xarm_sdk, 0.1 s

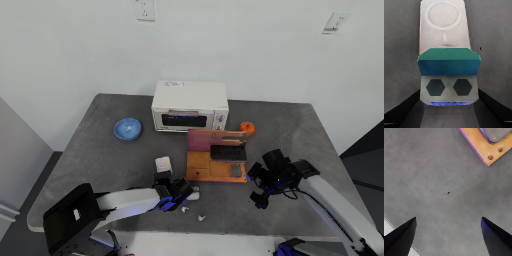R 198 -222 117, 12 13 -98, 77 -64 1, 64. L 257 132 37, 65 15 -74, 25 -97 2, 44. Camera -70 46 812, 64 -1 -77, 2 -100 3
right.set_servo_cartesian([197.9, -222.2, 116.9, 179.6, -10.2, 50.1])
right.set_gripper_position(618)
left.set_servo_cartesian([257.0, 132.0, 36.9, 178.5, -41.9, 15.5])
left.set_gripper_position(427)

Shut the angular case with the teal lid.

right.set_servo_cartesian([197.8, -222.2, 116.8, 179.6, -10.1, 50.1])
right.set_gripper_position(617)
left.set_servo_cartesian([249.6, 138.4, 47.6, 177.1, -33.0, 18.3])
left.set_gripper_position(0)
